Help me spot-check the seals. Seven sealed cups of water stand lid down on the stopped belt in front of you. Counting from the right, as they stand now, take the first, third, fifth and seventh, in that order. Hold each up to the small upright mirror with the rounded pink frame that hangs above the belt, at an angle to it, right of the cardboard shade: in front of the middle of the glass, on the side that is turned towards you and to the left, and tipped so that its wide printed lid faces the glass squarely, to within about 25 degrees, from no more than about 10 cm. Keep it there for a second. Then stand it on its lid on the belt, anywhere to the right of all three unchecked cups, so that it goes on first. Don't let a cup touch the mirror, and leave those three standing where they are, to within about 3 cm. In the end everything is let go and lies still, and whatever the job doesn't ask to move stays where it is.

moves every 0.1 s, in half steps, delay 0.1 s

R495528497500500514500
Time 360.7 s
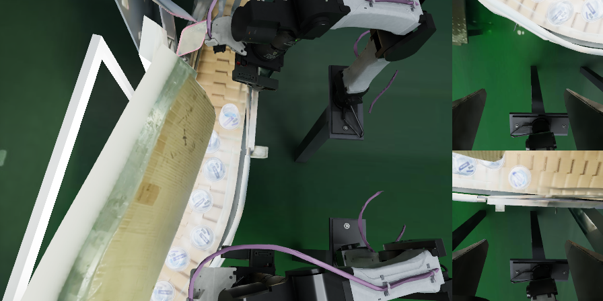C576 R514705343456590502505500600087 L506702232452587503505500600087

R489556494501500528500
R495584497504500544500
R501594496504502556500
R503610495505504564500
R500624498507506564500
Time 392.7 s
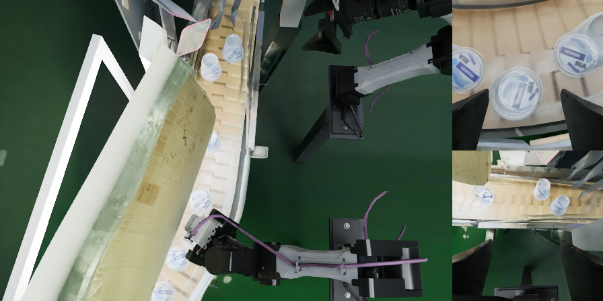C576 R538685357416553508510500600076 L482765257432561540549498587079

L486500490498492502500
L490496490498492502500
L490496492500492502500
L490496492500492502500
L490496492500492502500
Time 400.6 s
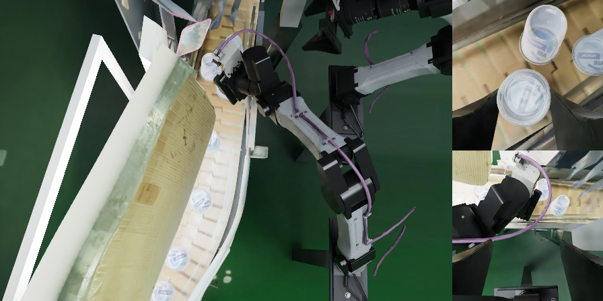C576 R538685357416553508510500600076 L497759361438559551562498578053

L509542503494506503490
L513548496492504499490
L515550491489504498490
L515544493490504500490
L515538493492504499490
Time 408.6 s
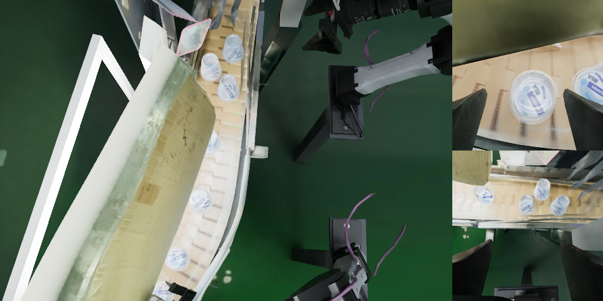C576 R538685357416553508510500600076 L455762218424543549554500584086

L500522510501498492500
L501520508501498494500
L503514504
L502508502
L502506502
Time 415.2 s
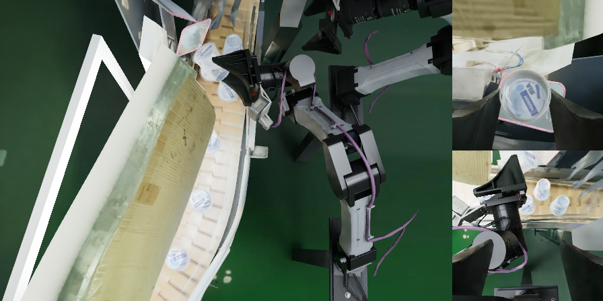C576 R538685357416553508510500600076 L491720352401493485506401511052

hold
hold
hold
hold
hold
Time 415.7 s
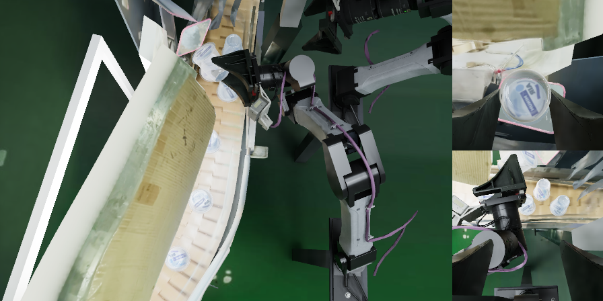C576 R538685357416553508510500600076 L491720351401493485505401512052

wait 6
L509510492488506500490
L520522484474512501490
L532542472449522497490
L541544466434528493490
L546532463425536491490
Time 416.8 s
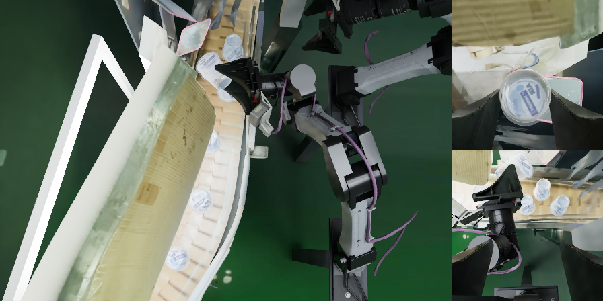C576 R538685357416553508510500600076 L494730346400495495503407537052

L549530465423540489490
L545540466421544488490
L539552467418544486490
L529560469418546486490
L524562473418546486490
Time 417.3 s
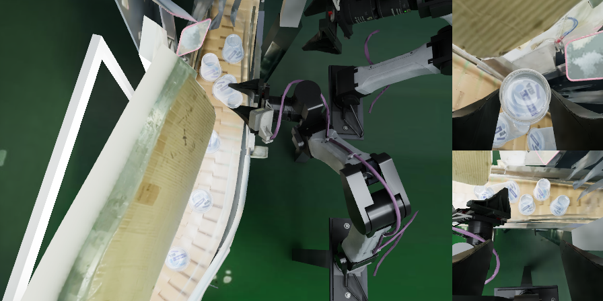C576 R538685357416553508510500600076 L501739339402509517508436577052

L511560482418548486490
L504560489416548486490
L490554504423548487490
L479534522432546492490
L472524539446542495490
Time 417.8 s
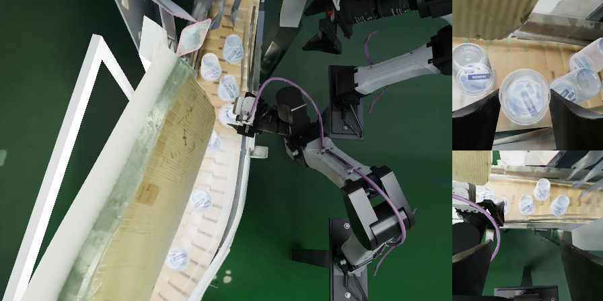C576 R538685357416553508510500600076 L499751336412536532527481595052

L475542541450538495490
L492562524462526494490
L506564511477516498490
L513552502488508500490
L511544496492504499490
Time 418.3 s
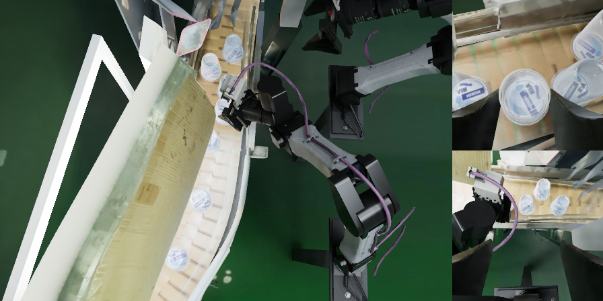C576 R538685357416553508510500600076 L496758342418544538541497591052

L514544489489502498490
L516544485489500498490
L515540483489500498490
L513538483489500496490
L513536483489500496490
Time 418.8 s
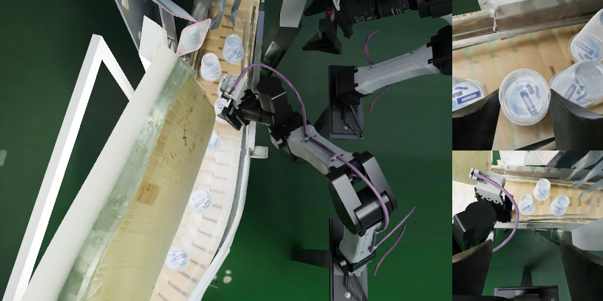C576 R538685357416553508510500600076 L495759342418543539542497591052

L514534485489500498490
L512532486489500498490
L506520491494498499490
L503506495
hold
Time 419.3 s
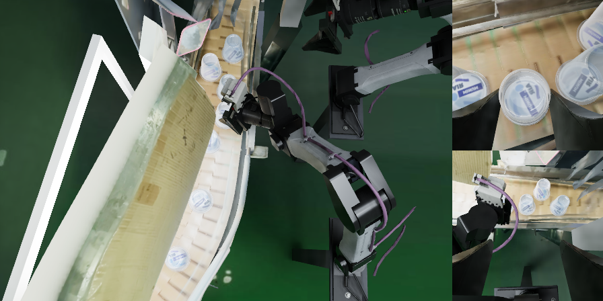C576 R538685357416553508510500600076 L497763340419546537542501591052

hold
hold
hold
hold
hold
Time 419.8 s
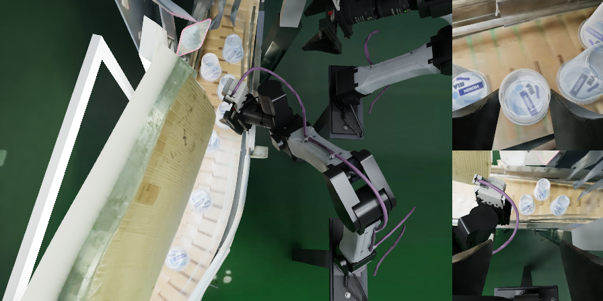C576 R538685357416553508510500600076 L497763340419546536541501591052

hold
hold
L500504502
L500510502500500498490
L500512502498500498524
L500512500498500498524
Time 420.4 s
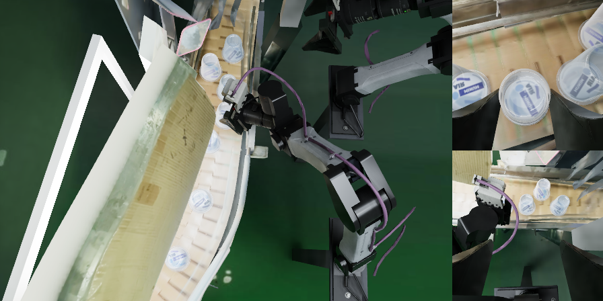C576 R538685357416553508510500600076 L497763340419546536541501591055

L500510502498500498520
L500512502
L502512502
L502512502
L502512502
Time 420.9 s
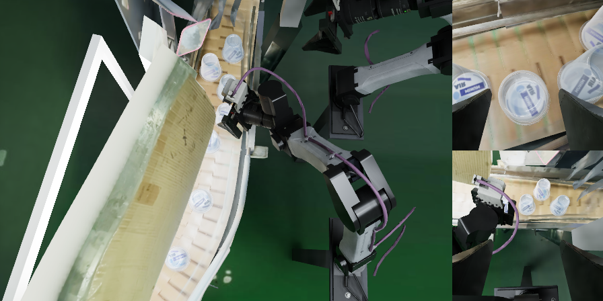C576 R538685357416553508510500600076 L497763340418545535540501591075

L506486501500502498500
L510456498502502500500
L525418494
L535376492511502504500
L540360485516500507500
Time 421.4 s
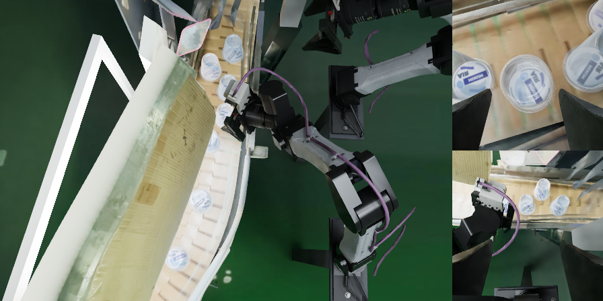C576 R538685357416553508510500600076 L501761337421551534542506590075

L542372470516498507500
L538410453511496504500
L538440440507496503500
L532464442
L528472448
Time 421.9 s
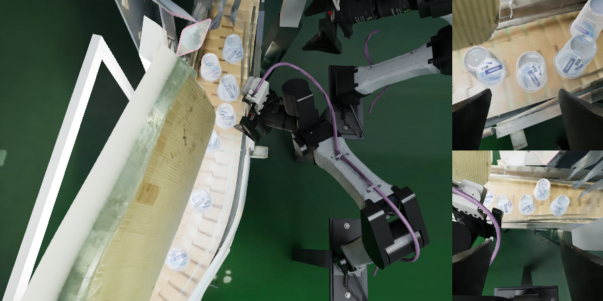C576 R538685357416553508510500600076 L509744330419546537542502591075

L516478465
L508484478
L506488487
L506490487
L506490487
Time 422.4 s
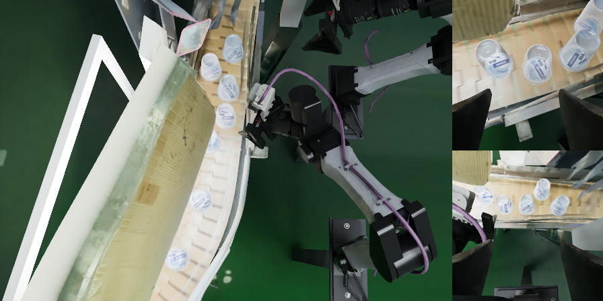C576 R538685357416553508510500600076 L510742328419546536542502591075

L504490487
L503490491
L501492494
L501498496
hold
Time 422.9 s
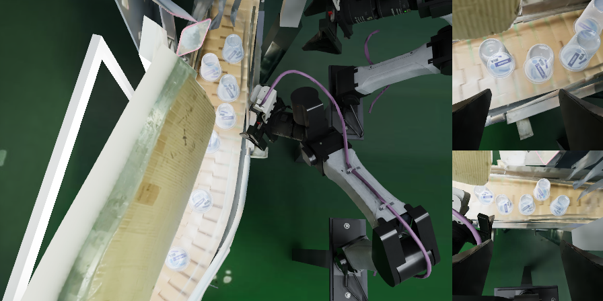C576 R538685357416553508510500600076 L511741326418545536541501591075

hold
hold
hold
hold
hold
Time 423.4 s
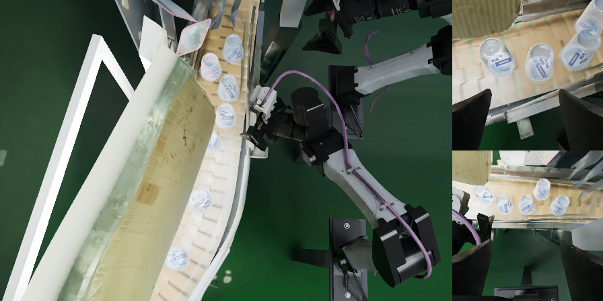C576 R538685357416553508510500600076 L511741326418545536541501591075

hold
hold
hold
hold
hold
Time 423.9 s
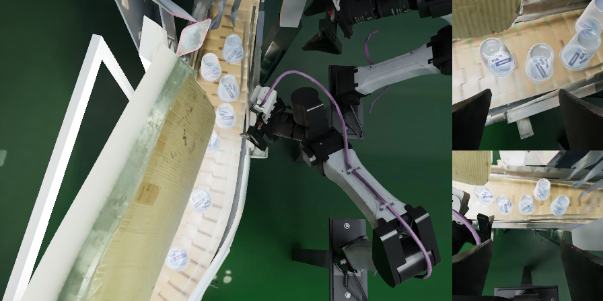C576 R538685357416553508510500600076 L511741326418545536541501591075

hold
hold
hold
hold
hold
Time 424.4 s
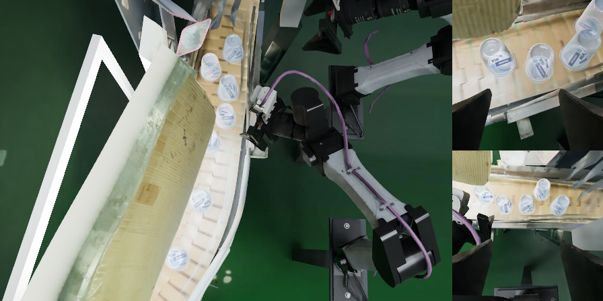C576 R538685357416553508510500600076 L511741326418545536541501591075

done
